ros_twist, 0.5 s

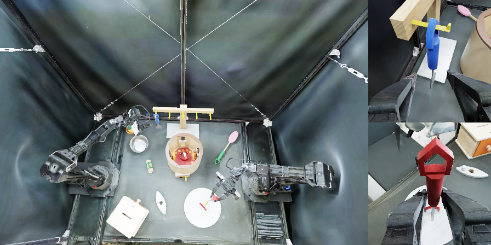R -107 -169 232, -62 64 -46, 72 70 1, 17. L 302 186 227, 35 -81 -47, -92 -39 -2, 42. Camera -204 -17 1252, 44 0 -90, 3 -100 1

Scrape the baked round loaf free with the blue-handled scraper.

right_twist: {linear: {x: 0.000, y: -0.004, z: 0.027}, angular: {x: -0.01, y: 0.00, z: 0.00}}
right_gripper: {position: 0.000}
left_twist: {linear: {x: -0.024, y: -0.002, z: -0.004}, angular: {x: -0.05, y: -0.03, z: 0.68}}
left_gripper: {position: 0.042}
